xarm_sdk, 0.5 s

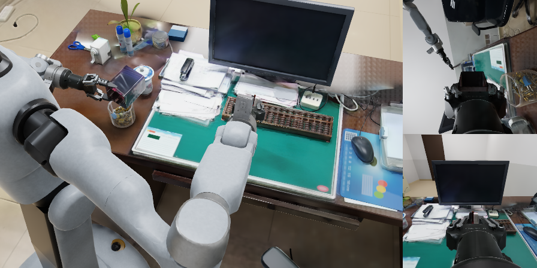R 543 -334 274, 85 33 -41, 36 -93 0, 25. L 363 101 172, 41 -90 -13, 10 19 -98, 77. Camera -196 -741 1110, 49 41 -77, 63 -77 -1
right.set_servo_cartesian([542.6, -334.2, 274.4, 179.7, -65.9, 21.7])
right.set_gripper_position(205)
left.set_servo_cartesian([363.0, 100.6, 172.1, -97.7, 9.4, -157.0])
left.set_gripper_position(641)

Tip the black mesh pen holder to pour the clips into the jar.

right.set_servo_cartesian([542.4, -334.0, 274.5, 179.6, -66.0, 21.7])
right.set_gripper_position(114)
left.set_servo_cartesian([414.5, 3.8, 183.8, -102.2, -24.2, -149.9])
left.set_gripper_position(519)
